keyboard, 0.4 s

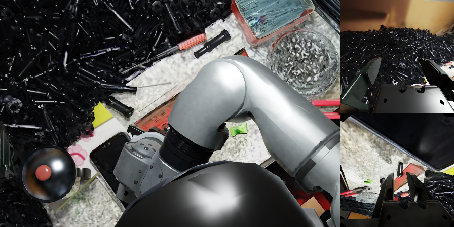R -13 690 79, 15 95 28, -89 0 45, 25. L -260 530 67, -19 31 93, 98 -4 21, 82. Camera 725, 0 98 18, 100 0 0

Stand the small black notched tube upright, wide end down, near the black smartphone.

R> a1 f10 s1 x1
